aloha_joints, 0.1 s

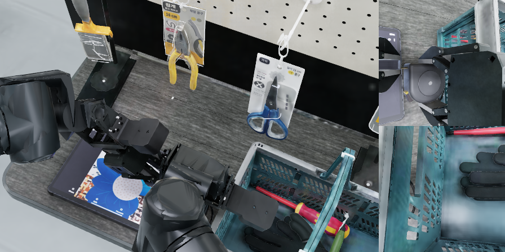R joints -39 -3 67 -72 -140 -54 -68, 473 25 72, 17 13 -98, -98 -5 -17, 59. L joints -42 35 -68 -73 13 11 -45, 497 87 76, 14 -62 -77, -99 -4 -15, 13. Camera 121 -151 943, 48 25 -84, 45 -89 0
[-0.733, 0.608, -1.185, -1.269, 0.221, 0.190, -0.786, 0.12, -0.679, -0.055, 1.176, -1.254, -2.449, -0.939, -1.188, 0.55]

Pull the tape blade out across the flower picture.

[-0.733, 0.607, -1.185, -1.269, 0.220, 0.191, -0.786, 0.27, -0.679, -0.055, 1.176, -1.254, -2.449, -0.939, -1.188, 0.17]
